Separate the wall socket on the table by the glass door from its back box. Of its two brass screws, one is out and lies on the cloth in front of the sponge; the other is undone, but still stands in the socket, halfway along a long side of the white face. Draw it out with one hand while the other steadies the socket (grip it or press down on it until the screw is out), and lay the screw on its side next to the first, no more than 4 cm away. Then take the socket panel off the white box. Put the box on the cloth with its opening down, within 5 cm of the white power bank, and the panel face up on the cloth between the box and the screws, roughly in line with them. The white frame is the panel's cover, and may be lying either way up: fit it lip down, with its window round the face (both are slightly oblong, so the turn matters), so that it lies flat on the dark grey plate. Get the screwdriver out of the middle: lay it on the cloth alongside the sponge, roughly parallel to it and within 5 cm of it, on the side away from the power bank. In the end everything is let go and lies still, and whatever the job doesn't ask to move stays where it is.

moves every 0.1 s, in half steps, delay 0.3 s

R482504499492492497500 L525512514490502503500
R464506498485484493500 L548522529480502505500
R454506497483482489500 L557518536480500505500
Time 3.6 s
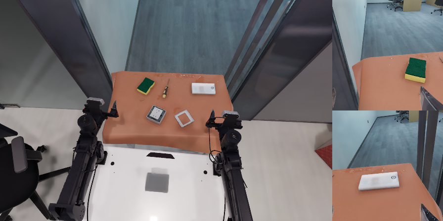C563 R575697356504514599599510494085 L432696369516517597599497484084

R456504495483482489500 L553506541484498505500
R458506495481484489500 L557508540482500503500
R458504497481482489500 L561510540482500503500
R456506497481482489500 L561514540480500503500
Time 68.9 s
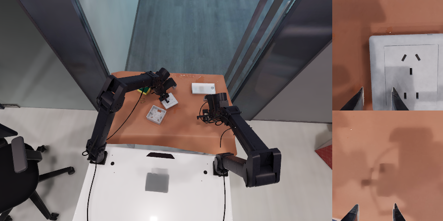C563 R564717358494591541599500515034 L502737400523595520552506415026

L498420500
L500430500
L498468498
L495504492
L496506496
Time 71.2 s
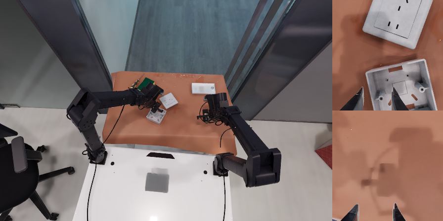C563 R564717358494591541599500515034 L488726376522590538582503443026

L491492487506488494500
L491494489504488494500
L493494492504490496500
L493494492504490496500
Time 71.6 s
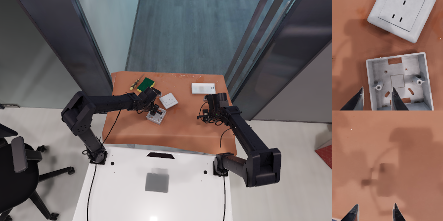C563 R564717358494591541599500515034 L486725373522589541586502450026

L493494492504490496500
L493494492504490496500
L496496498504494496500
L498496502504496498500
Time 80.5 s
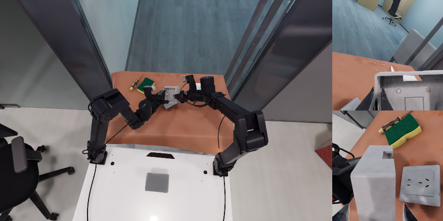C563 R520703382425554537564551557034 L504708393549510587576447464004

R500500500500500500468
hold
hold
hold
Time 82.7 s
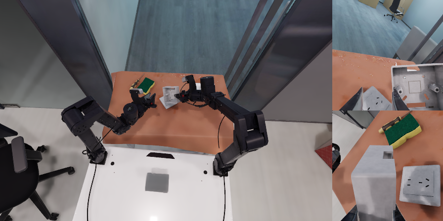C563 R520704382425555537565550558034 L485701382549515586579452463027

R528510504518494473490 L425516485494504528500
R528510504516494473490 L425518485492504529500
R528510502516492475490 L425518485492506529500
R530510502516492475490 L425518485492506529500
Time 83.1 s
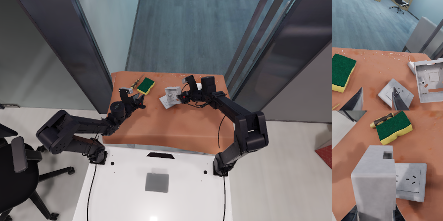C563 R524706383432561540569535564034 L470701380547522585585463463027

R530510504518494475490 L427520483490506529500
R534514504520492469490 L457518487491506519500
R538518505522492464490 L487514493495504508500
R542520503524490462490 L500508498
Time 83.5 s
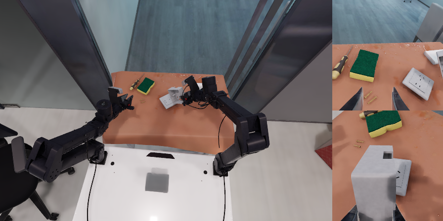C563 R528707383438566543569520569034 L457701379545530584589473463027

R544518503524490462490
R542516505526490462490
R543514509526490462490
R543514509526490462490
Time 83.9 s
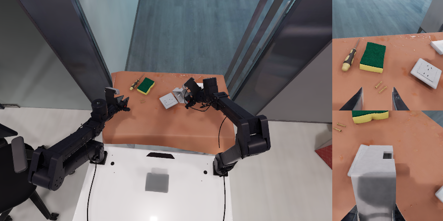C563 R535710384451572550566493575034 L453703378544535583589476462027

R543512509526490462490
R543512509528492462490
R541512509527492460490
R543512509527490460490
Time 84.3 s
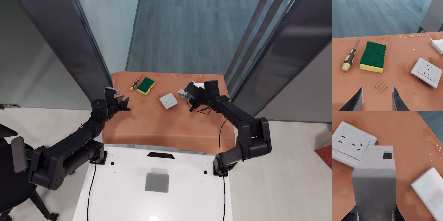C563 R543713385464573558557468576034 L453703378544535582589477462027

R541510511526490462490
R541508511526490462490
R543508511528492462490
R543508511528492462490
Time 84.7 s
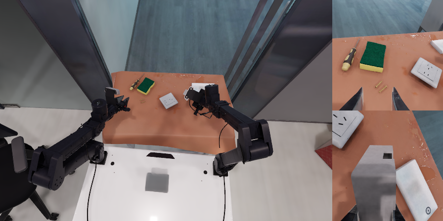C563 R549716386476571567542446573034 L453703378544535582589477462027

R543506511528492462490
R541506511527490460490
R541510511525490460490
R539522511524492464490
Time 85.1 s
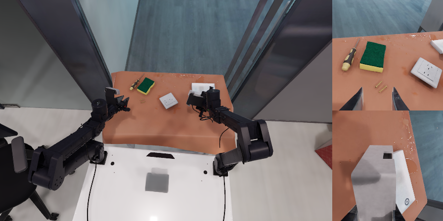C563 R556718388486563576524427565034 L454703378544535582589477462027

R535530510522494468490
R526524506518496477490
R515516507513498487490
R508514505508500493490
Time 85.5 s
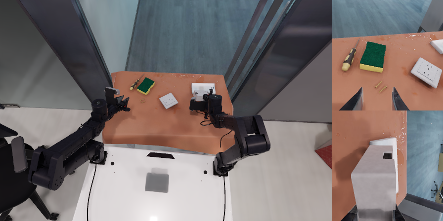C563 R562723389494556583503417556034 L454703378544535582589477462027

R506518502
R506518502
R508516499
R508514499
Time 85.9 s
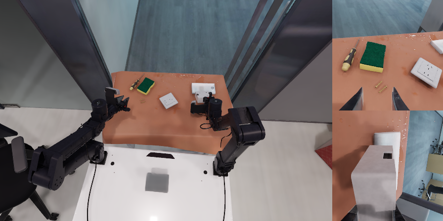C563 R564727390495552585498414552034 L454703378544535582589477462027

R506514500
R506514500
R506508498
R506504498
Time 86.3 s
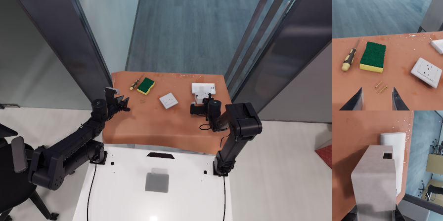C563 R564730390495551586498414551034 L454703378544535582589477462027

R506502498
R508502497
R508502497
R506502496
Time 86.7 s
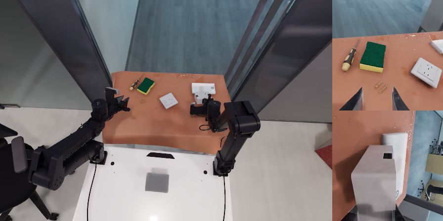C563 R564731390495551586498414551034 L454703378544535582589477462027

R506502496
R504502498
R504502498
hold
hold
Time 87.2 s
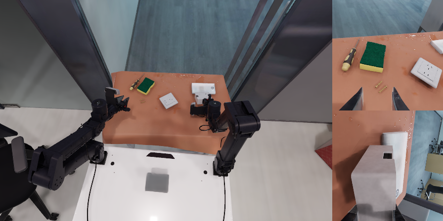C563 R564731390495551586498414551034 L454703378544535582589477462027

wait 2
R500502500500500500540
R500502500500500500540
R500502500500500500540
R498500502500500500526
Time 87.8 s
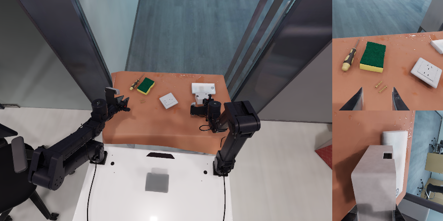C563 R564731390496551586497414551038 L454703378544535582589477462027

R498500502500500500511
R498500502500500500505
hold
hold
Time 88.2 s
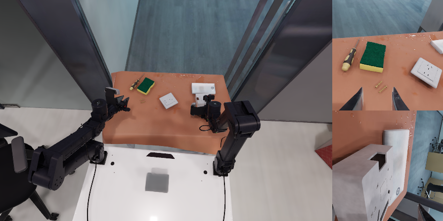C563 R565731390497551586497414551083 L454703378544535582589477462027

hold
R499500488
R500500476
R501470454
R502440438
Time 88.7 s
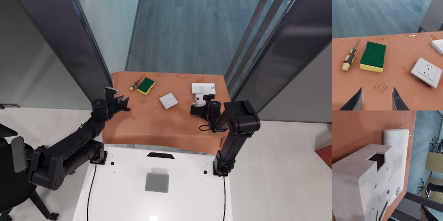C563 R565731389497551586497414551084 L454703378544535582589477462027

R501426426
R503432418
R502466444494500500500
R504502472492500501500
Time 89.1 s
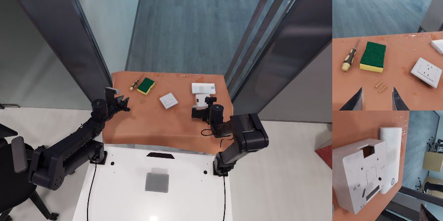C563 R565720379496548588497412548084 L454703378544535582589477462027

R501516490492500501500
hold
hold
hold
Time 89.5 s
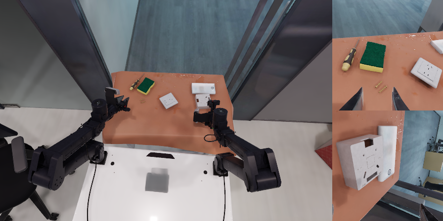C563 R566716372497550586497414550084 L454703378544535582589477462027

hold
hold
hold
hold
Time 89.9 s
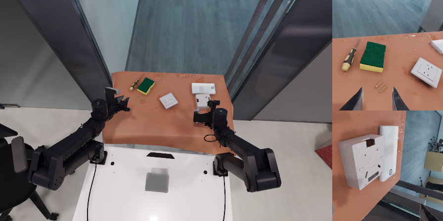C563 R566716372496551586497414551084 L454703378544535582589477462027

hold
hold
hold
hold
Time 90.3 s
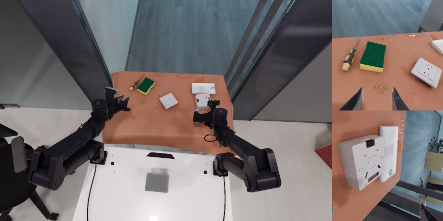C563 R565716372496551586497414551084 L454703378544535582589477462027

hold
hold
hold
hold
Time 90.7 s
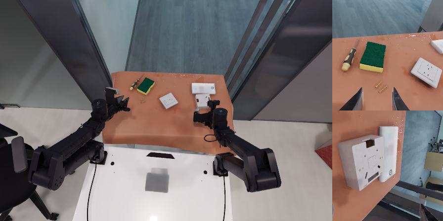C563 R565716372496551586497414551084 L454703378544535582589477462027

done
